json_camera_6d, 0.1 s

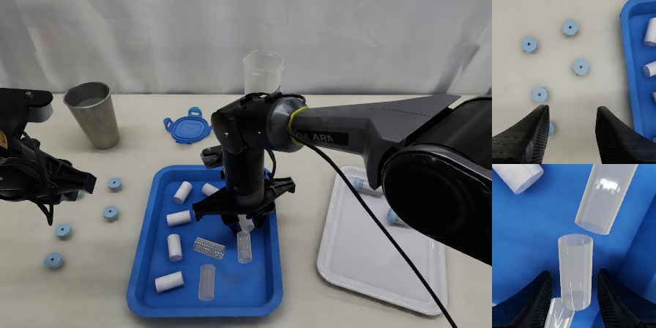R -1 101 575, 1 70 71, 95 -23 22, 35. L -256 34 449, 1 34 94, 99 12 -5, 36. Camera 506, 1 -68 -73
{"right": {"position": [-0.001, 0.101, 0.575], "rotation": [-0.319, -0.672, 0.669, 0.948, -0.235, 0.217], "gripper": 0.035}, "left": {"position": [-0.256, 0.034, 0.449], "rotation": [0.133, -0.934, 0.332, 0.991, 0.123, -0.051], "gripper": 0.036}}

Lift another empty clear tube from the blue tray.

{"right": {"position": [0.000, 0.100, 0.574], "rotation": [-0.319, -0.672, 0.669, 0.948, -0.235, 0.216], "gripper": 0.000}, "left": {"position": [-0.257, 0.034, 0.449], "rotation": [0.132, -0.934, 0.332, 0.991, 0.122, -0.051], "gripper": 0.036}}
